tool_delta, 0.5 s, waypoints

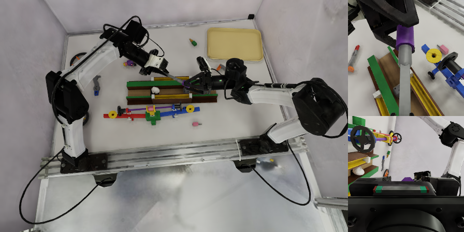R 44 676 389, -99 13 -1, -12 -96 -24, 53. L -46 665 437, 77 59 -23, -46 28 -84, 10. Camera 885, -1 93 36, 100 2 0

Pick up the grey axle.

R498504500499498498501 L500500500500500500490
